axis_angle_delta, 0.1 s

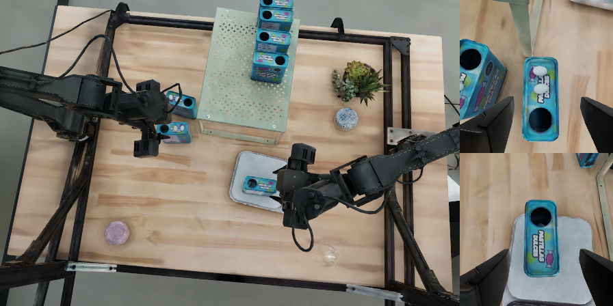R -128 -90 166, 7 63 -77, 100 -7 4, 54. L 4 198 130, 5 -49 -87, -100 -10 -1, 53. Camera -238 21 1010, 21 1 -98, 8 -100 1

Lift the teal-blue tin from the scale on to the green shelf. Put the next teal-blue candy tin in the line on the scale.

right position: 0.0 0.3 -0.3; rotation: -0.15 0.53 -0.83 0.3; gripper: 5.4
left position: 0.4 -1.2 -0.4; rotation: 0.04 -0.04 -1.00 0.7; gripper: 5.4
